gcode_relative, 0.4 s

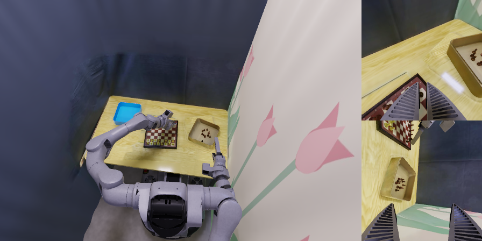R 369 -254 213, 94 2 -34, 34 2 94, 119. L 626 5 64, 49 -42 -76, -65 -76 -1, 14. Camera -187 -29 1333, 55 -1 -83, 2 -100 3

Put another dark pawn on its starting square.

T2 G91 G1 X-9.6 Y-78.2 Z25.7 A-1.3 B-1.1 C-7.7 S13.9
